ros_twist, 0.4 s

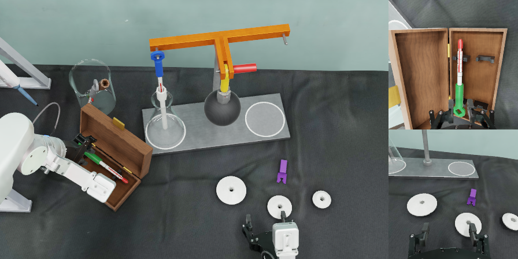R 446 -112 46, 92 15 -37, 17 -99 1, 66. L 562 287 56, 36 -24 -90, -76 49 -43, 23. Camera 106 15 1126, 45 3 -89, 7 -100 0

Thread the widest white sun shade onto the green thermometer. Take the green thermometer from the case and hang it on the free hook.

right_twist: {linear: {x: 0.069, y: 0.135, z: -0.038}, angular: {x: 0.01, y: -0.03, z: -0.15}}
right_gripper: {position: 0.067}
left_twist: {linear: {x: 0.000, y: 0.000, z: 0.000}, angular: {x: 0.00, y: 0.00, z: 0.00}}
left_gripper: {position: 0.023}
